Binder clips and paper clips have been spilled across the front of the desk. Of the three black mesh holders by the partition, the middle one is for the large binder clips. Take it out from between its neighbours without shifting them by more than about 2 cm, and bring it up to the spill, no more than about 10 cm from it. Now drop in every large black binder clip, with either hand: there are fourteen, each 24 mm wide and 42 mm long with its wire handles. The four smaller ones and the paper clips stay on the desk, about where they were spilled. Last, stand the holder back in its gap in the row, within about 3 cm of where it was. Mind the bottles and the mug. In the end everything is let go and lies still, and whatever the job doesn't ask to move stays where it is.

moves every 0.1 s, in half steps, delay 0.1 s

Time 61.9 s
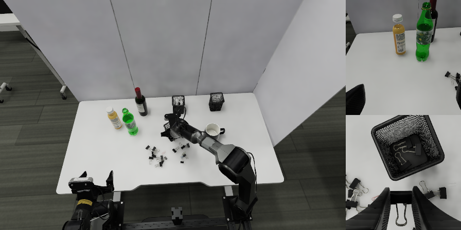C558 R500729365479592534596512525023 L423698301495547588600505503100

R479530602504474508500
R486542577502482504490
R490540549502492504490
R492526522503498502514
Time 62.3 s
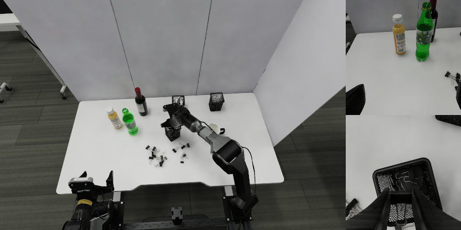C558 R498734377474591531592514535023 L423698301495547588600505503100

R492512512503500502511
R494504508503500502507
R495504507
R497496505
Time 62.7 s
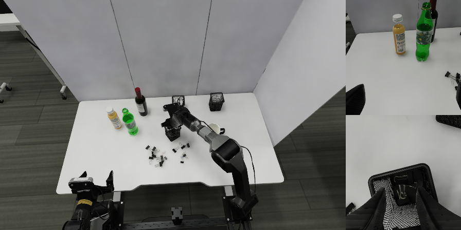C558 R498735378474591532592514536033 L423698301495547588600505503100

R498488503
R519482476502494497500
R539478447501488491500
R551492429502482487500
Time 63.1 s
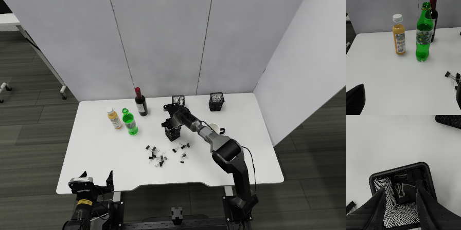C558 R499733376474591532592514537033 L423698301495547588600505503100

R553508427501480484500
R555540424503472478500
R559564421504466473500
R553572430505464475500
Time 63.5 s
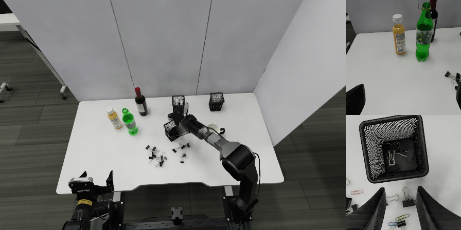C558 R509735363479594528588506547033 L423698301495547588600505503100

R545568441506466477500
R525552467505478486500
R511542488505488493500
R501524498504494498500
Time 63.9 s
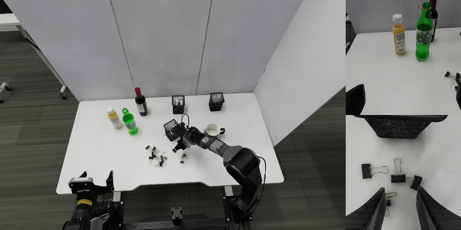C558 R516745355485595526580496560033 L423698301495547588600505503100

R500516500
R501514498
R502514497
R502514497
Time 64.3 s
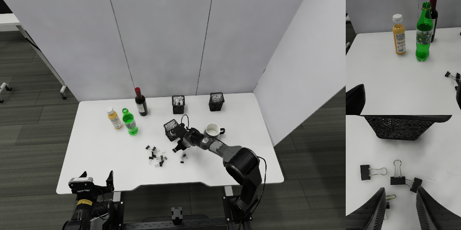C558 R516746355485595527579495561033 L423698301495547588600505503100

R502510497
R501506498
hold
hold
